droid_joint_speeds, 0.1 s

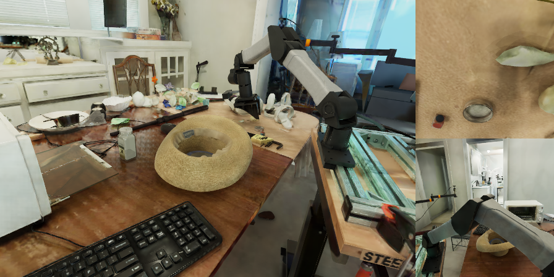R joints -46 151 124 -73 10 -45, 250 -349 73, -25 0 -97, 0 -100 0, 62. Camera 169 671 389, 27 -87 -41, -95 -32 5

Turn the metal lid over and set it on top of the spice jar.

[-0.01, 0.02, -0.23, 0.21, 0.00, -0.01, 0.15]
